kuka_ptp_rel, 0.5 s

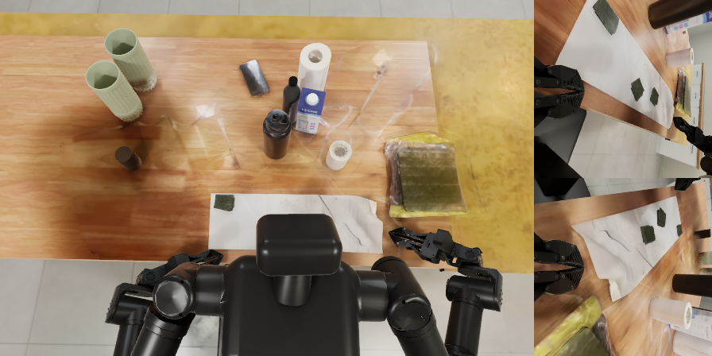R joints 48 -26 -39 -106 -10 -11 77, 192 -372 20, 39 68 -62, 87 -49 0, 0. L joints 71 21 27 -126 2 -18 -59, 104 212 21, 34 -75 -56, -91 -41 0, 0. Camera 6 41 1210, 30 1 -95, 2 -100 -1

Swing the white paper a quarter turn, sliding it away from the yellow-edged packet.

R: PTP_REL {A1 -1.64, A2 -0.15, A3 1.74, A4 3.05, A5 1.12, A6 -1.95, A7 -0.52}
L: PTP_REL {A1 -1.77, A2 0.54, A3 -2.67, A4 3.39, A5 -1.63, A6 -1.94, A7 2.28}
